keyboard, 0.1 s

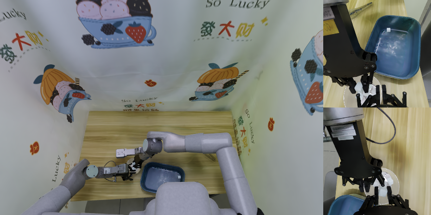R -179 1157 259, -46 88 -13, -12 9 99, 18. L -187 1173 216, 75 65 13, 11 7 -99, 5. Camera 1272, -2 88 47, 100 2 0

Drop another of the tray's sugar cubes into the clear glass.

R> r1 w1 x13 L> x5
